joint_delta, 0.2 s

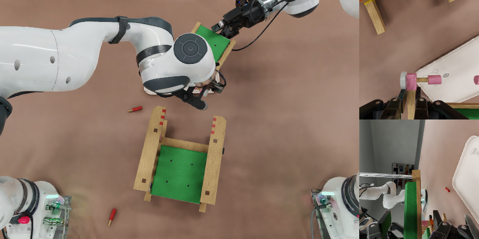R joints -1 41 21 -94 66 98 -47, 522 -98 231, -43 88 -18, 17 -11 -98, 66. L joints -41 22 -22 -109 26 144 135, 353 -67 196, 25 -17 -95, 56 83 -1, 14. Camera -82 7 1034, 35 2 -94, -1 -100 -2

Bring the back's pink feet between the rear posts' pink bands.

R497501501500501498499501 L500501500502500499499486
